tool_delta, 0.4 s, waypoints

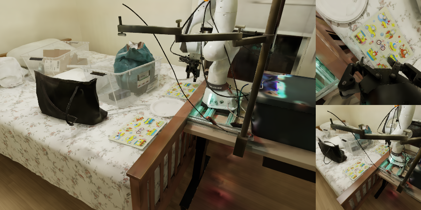R 259 616 1485, -9 99 -9, -42 5 90, 88. Camera 718, 0 49 87, 100 0 0

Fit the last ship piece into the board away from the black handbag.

R500499500500500500499
